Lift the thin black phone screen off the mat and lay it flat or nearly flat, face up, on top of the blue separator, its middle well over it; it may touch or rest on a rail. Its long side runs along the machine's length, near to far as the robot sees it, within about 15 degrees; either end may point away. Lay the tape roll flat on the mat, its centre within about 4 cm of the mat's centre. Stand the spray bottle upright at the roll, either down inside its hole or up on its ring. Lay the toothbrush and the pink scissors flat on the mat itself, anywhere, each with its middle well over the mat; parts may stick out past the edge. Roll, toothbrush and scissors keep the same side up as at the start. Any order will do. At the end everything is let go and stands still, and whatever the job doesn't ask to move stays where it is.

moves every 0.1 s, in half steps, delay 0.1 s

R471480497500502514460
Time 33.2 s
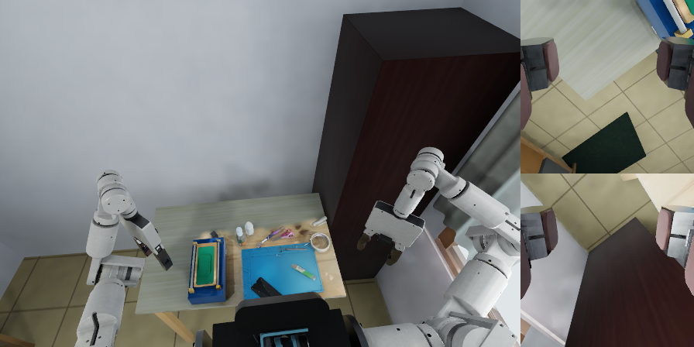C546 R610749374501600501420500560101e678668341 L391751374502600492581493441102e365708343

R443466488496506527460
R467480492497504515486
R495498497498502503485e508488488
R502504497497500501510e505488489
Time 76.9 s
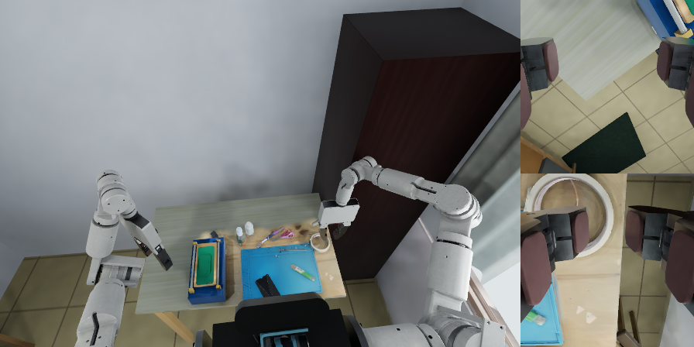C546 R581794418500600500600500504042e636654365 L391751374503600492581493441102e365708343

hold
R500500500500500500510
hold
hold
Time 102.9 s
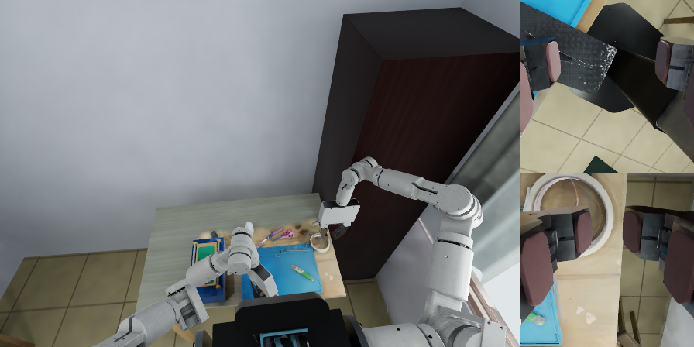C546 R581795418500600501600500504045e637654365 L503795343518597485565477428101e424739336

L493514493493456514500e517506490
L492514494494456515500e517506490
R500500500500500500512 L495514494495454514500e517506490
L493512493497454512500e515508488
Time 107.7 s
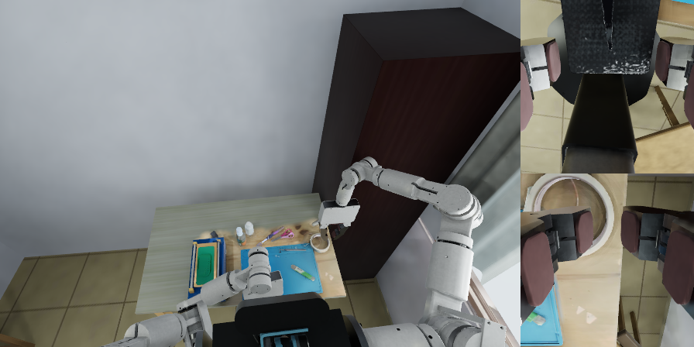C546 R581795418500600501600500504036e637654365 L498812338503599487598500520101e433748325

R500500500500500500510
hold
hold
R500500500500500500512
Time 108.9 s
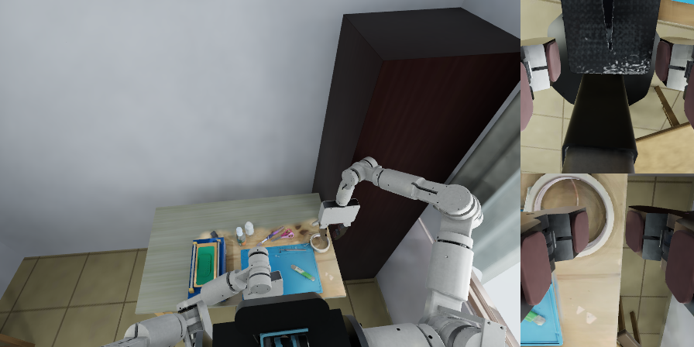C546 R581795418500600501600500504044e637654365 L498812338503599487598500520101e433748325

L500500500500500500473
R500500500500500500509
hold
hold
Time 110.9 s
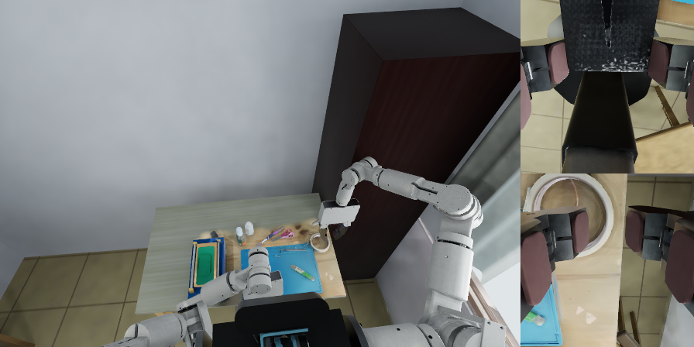C546 R581795418500600501600500504042e637654365 L498812338503599487598500520073e433748325

hold
R501500498500500500511
hold
hold
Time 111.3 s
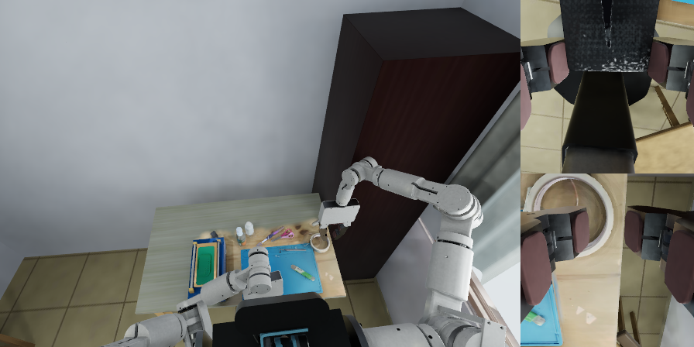C546 R581795418500600501600500504039e637654365 L498812338503599487598500520073e433748325

R500500500500500500507
R500500500500500500505
hold
hold
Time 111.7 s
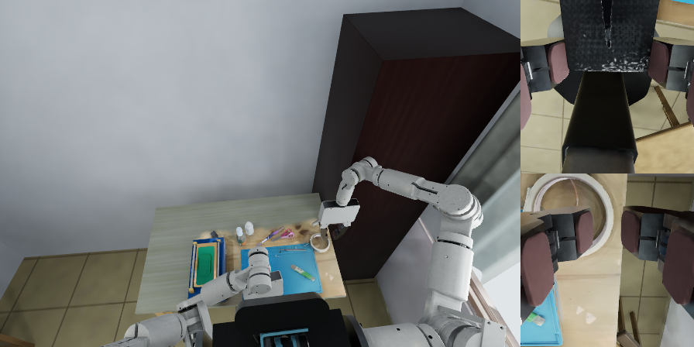C546 R581795418500600501600500504034e637654365 L498812338503599487598500520073e433748325

R500500500500500500511
hold
hold
R500500500500500500511
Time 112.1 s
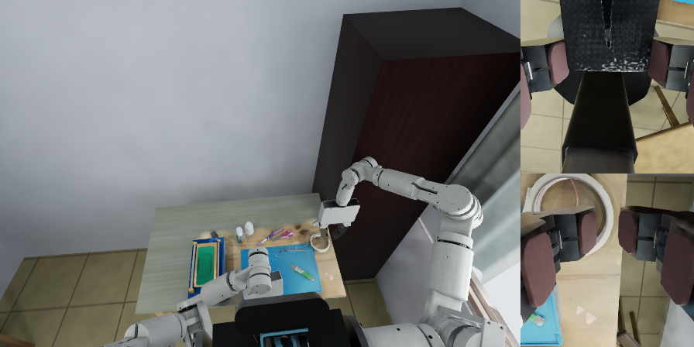C546 R581795418500600501600500504038e637654365 L498812338503599487598500520073e433748325

hold
hold
R500500500500500500507
hold
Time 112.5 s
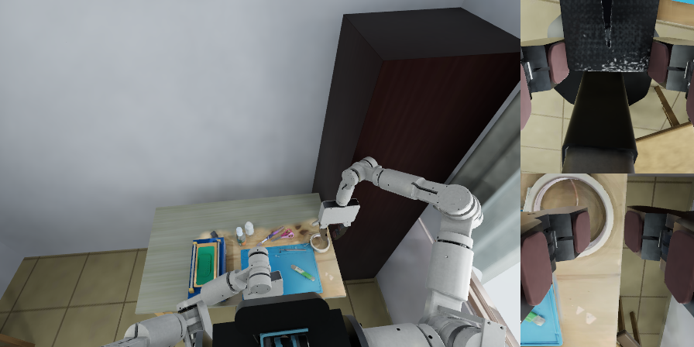C546 R581795418500600501600500504044e637654365 L498812338503599487598500520073e433748325

hold
hold
R500500500500500500510
hold
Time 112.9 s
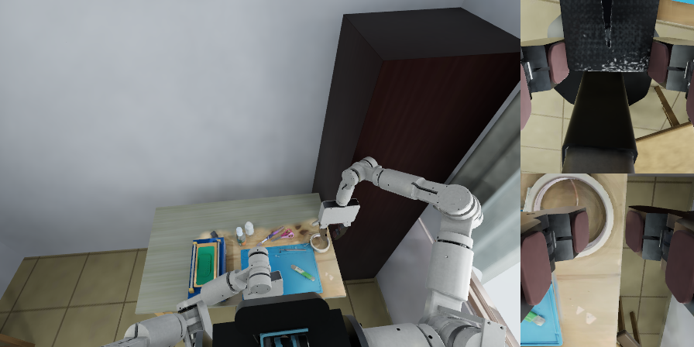C546 R581795418500600501600500504044e637654365 L498812338503599487598500520073e433748325

hold
R500500500500500500509 L500478500
L500456500
L494434508
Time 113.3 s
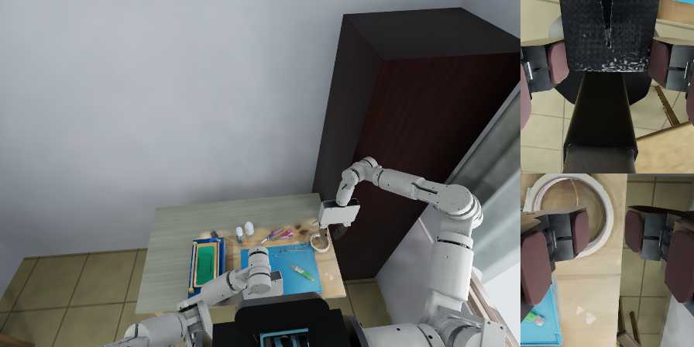C546 R581795418500600501600500504040e637654365 L498810338502599487598500520073e433747326

R500500500500500500506 L484422513498502499500
R500500500500500500508 L464422529495506497500e480452551
L441424544492506497500
L429434551491506499500
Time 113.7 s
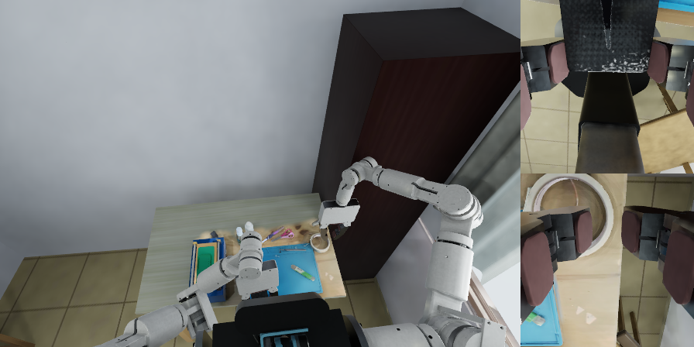C546 R581795418500600501600500504036e637654365 L492794342503599484599499517073e433739333

R500500500500500500511 L428440553491506499500e436444558
L424442555491504499500e421434563
L417440558491506499500
R499500502500500500508 L422442554491506499500
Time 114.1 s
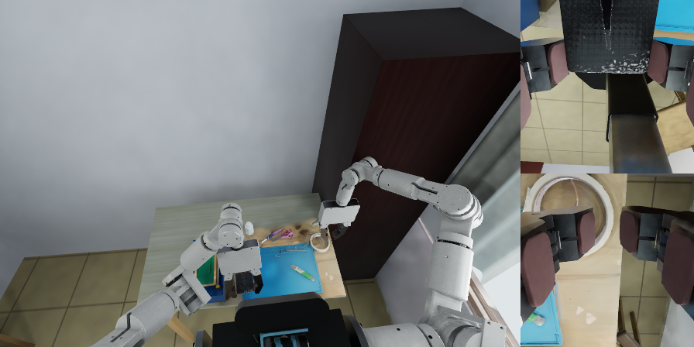C546 R581795418500600501600500504039e637654365 L476781352503597476599499512073e421727344

L426444551493504500500e430428542
L436452544e428432535
R500500500500500500507 L437456542
R500500500500500500506 L468476522
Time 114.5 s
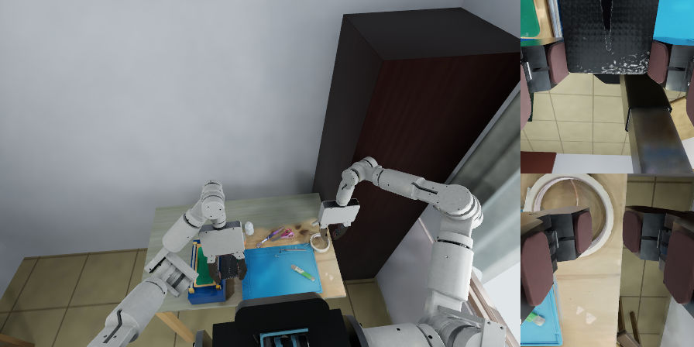C546 R581795418500600501600500504042e637654365 L461770362503596472600500509073e409715352

L492494509
R500500500500500500505 L500500500
R500500500500500500510
hold
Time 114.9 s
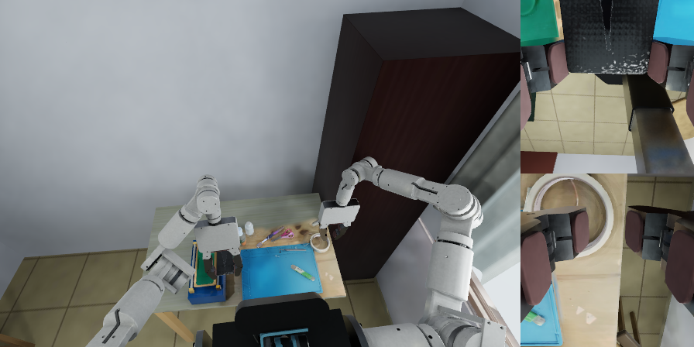C546 R581795418500600501600500504041e637654365 L459768364503596472600500509073e407712353

hold
R500500500500500500511
hold
hold
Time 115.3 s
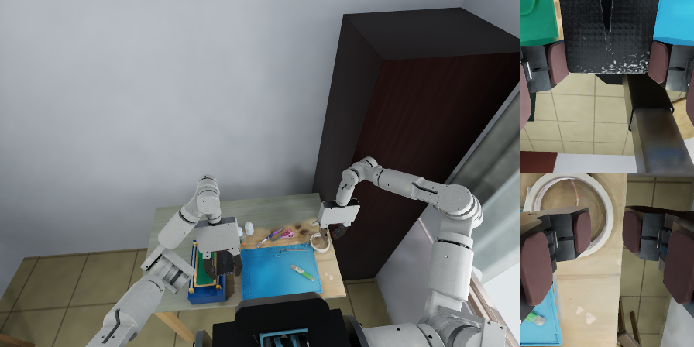C546 R581795418500600501600500504036e637654365 L459768364503596472600500509073e407712353

R500500500500500500511
hold
hold
R500500500500500500508
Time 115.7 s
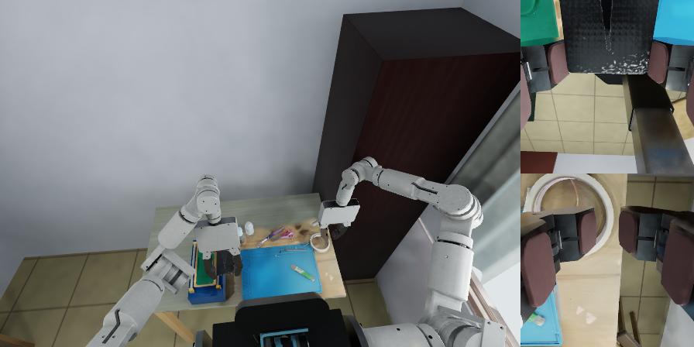C546 R581795418500600501600500504038e637654365 L459768364503596472600500509073e407712353

hold
hold
R500500500500500500506
R500500500500500500507
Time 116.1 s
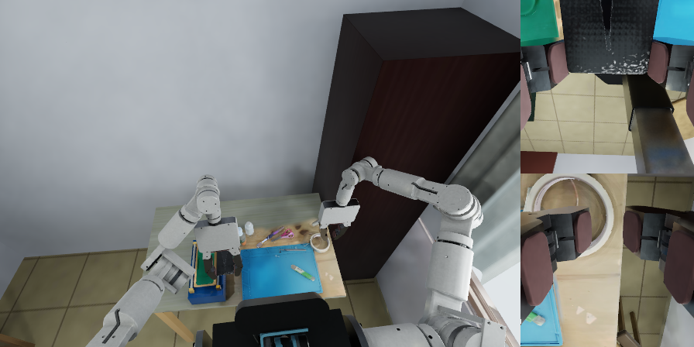C546 R581795418500600501600500504042e637654365 L459768364503596472600500509073e407712353

hold
hold
R500500500500500500512
hold
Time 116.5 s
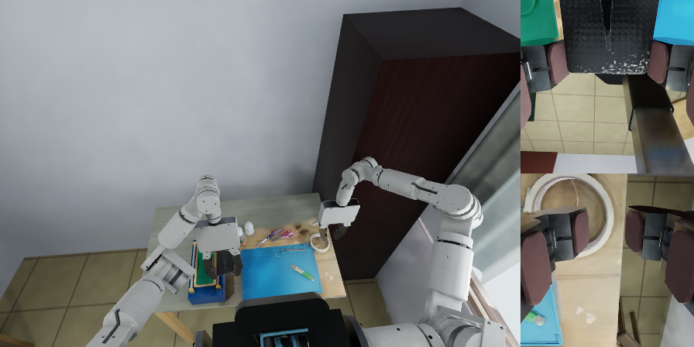C546 R581795418500600501600500504043e637654365 L459768364503596472600500509073e407712353

hold
R501500498500500500511 L471512504e475512495
L406538511e422536483
L356554509e388548470
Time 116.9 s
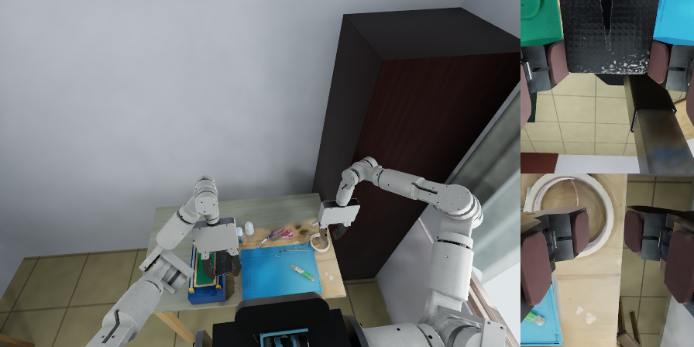C546 R581795418500600501600500504033e637654365 L450771365503596473600499508073e401715351

R500500500500500500507 L374544501e405540469
L442520497e455518484
L488504499
R500500500500500500505
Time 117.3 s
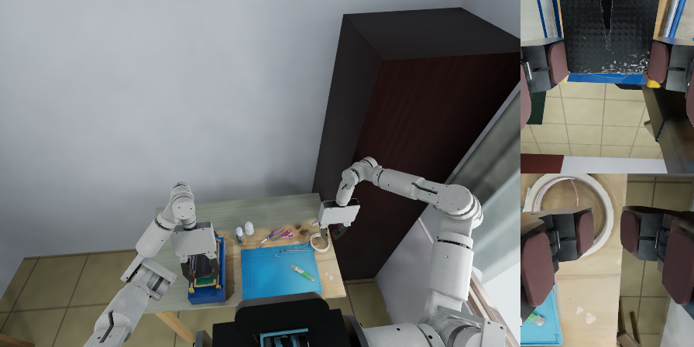C546 R581795418500600501600500504037e637654365 L434777365503596472600500509073e388720347

R500500500500500500508
hold
hold
R500500500500500500510
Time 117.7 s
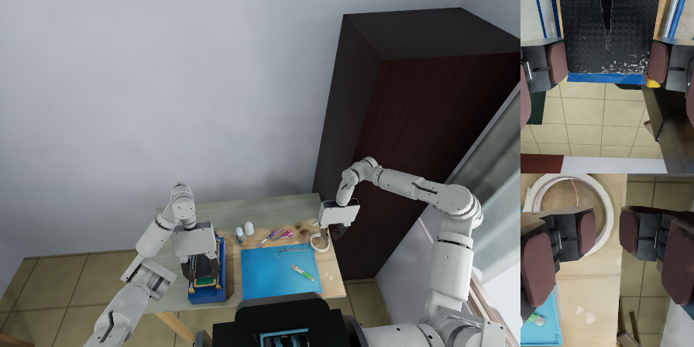C546 R581795418500600501600500504039e637654365 L434777365503596472600500509073e388720347

hold
hold
R500500500500500500507
R500500500500500500506
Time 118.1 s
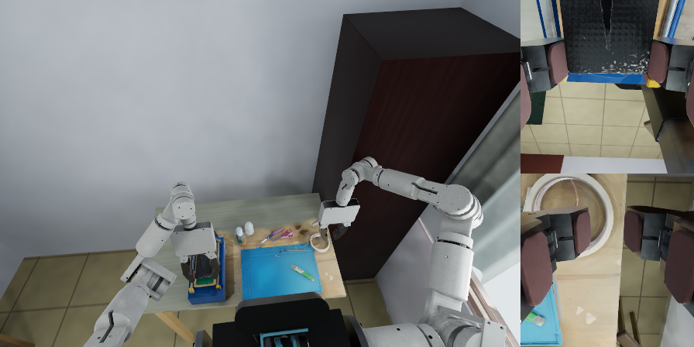C546 R581795418500600501600500504044e637654365 L434777365503596472600500509073e388720347

hold
R500500500500500500505 L500500500500500500513
R500500500500500500508 L500500500500500500513
hold
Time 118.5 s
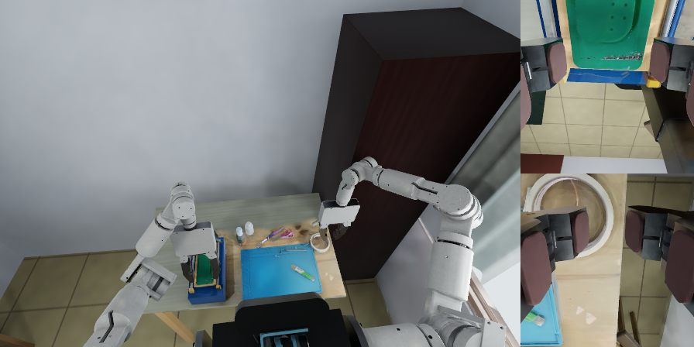C546 R581795418500600501600500504041e637654365 L434777365503596472600500509083e388720347

hold
R500500500500500500511
hold
hold
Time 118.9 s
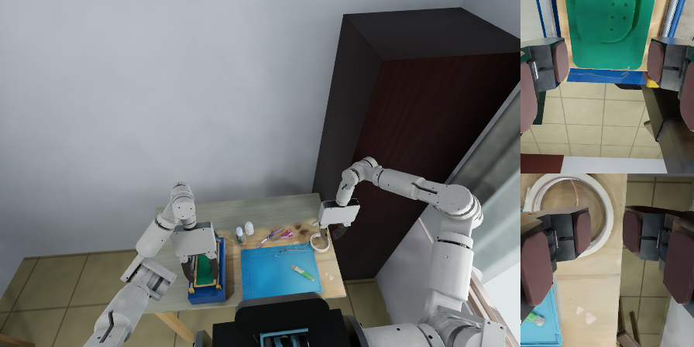C546 R581795418500600501600500504036e637654365 L434777365503596472600500509084e388720347

R500500500500500500511
hold
hold
R500500500500500500507
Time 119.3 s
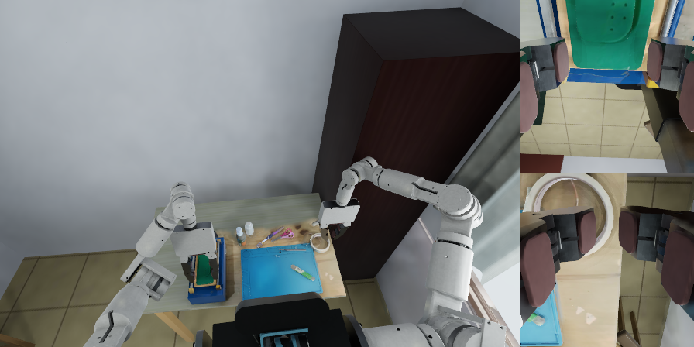C546 R581795418500600501600500504038e637654365 L434777365503596472600500509084e388720347

R500500500500500500505
hold
hold
R500500500500500500510
